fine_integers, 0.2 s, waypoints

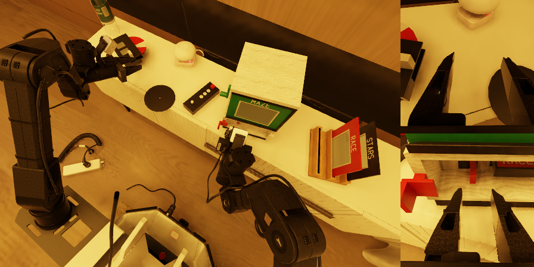R 460 -6 329, 92 24 -32, 25 -97 0, 27. L 471 436 385, 88 -30 -36, -28 -96 9, 46. Camera 183 -33 919, 32 21 -92, 54 -84 0
45962,-582,32938,-24141,-3101,-17391,2652,47087,43617,38508,23980,-2742,16201,4596

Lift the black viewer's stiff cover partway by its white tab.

45938,-627,32697,-24162,-3113,-17396,2542,47788,46408,38012,23548,-3304,16348,4468
